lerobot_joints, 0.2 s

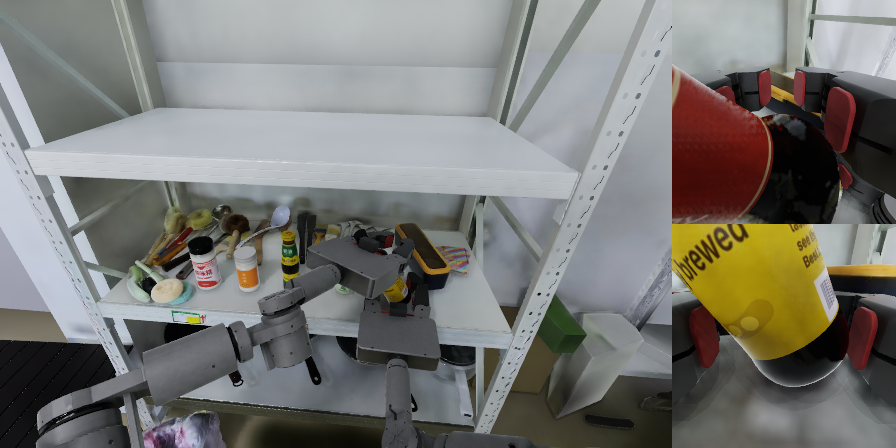R joints 141 -103 -30 31 -22 -70 -46, 858 -176 29, 99 -15 -3, -15 -99 -1, 52. L joints -132 -114 148 -46 33 22 -60, 861 -172 148, 77 -60 -24, -62 -78 -4, 39. Torso joints 436. Base. Camera 130 0 625, 87 0 -50, 0 -100 1
{"right_j1.pos": 141.4, "right_j2.pos": -102.9, "right_j3.pos": -30.4, "right_j4.pos": 31.1, "right_j5.pos": -21.9, "right_j6.pos": -70.5, "right_j7.pos": -46.1, "right_grip.pos": 49, "left_j1.pos": -132.1, "left_j2.pos": -113.7, "left_j3.pos": 147.9, "left_j4.pos": -45.8, "left_j5.pos": 32.6, "left_j6.pos": 22.4, "left_j7.pos": -59.8, "left_grip.pos": 37, "t1.pos": 436.0, "forward.pos": 0.0, "left.pos": 0.0, "turn_left.pos": 0.0}

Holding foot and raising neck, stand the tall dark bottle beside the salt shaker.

{"right_j1.pos": 141.4, "right_j2.pos": -102.9, "right_j3.pos": -30.4, "right_j4.pos": 31.1, "right_j5.pos": -21.9, "right_j6.pos": -70.5, "right_j7.pos": -46.1, "right_grip.pos": 48, "left_j1.pos": -132.1, "left_j2.pos": -113.7, "left_j3.pos": 147.8, "left_j4.pos": -45.8, "left_j5.pos": 32.7, "left_j6.pos": 22.4, "left_j7.pos": -59.7, "left_grip.pos": 39, "t1.pos": 436.0, "forward.pos": 0.0, "left.pos": 0.0, "turn_left.pos": 0.0}
